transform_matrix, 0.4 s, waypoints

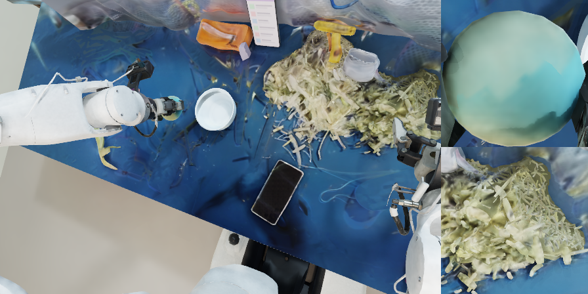R 463 -245 240, 82 11 -56, 14 -99 0, 120. L 404 356 115, 23 10 -97, 39 -92 0, 61. Camera 333 -126 775, 0 41 -91, 26 -88 -40
right matrix: 0.550 0.139 0.824 0.463 0.081 -0.990 0.114 -0.245 0.831 0.004 -0.556 0.240; gripper: 0.120
left matrix: 0.895 0.385 0.226 0.404 0.373 -0.923 0.095 0.356 0.246 -0.001 -0.969 0.115; gripper: 0.061

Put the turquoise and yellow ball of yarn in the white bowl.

left matrix: 0.921 0.332 0.205 0.430 0.324 -0.943 0.073 0.264 0.218 -0.001 -0.976 0.107; gripper: 0.021
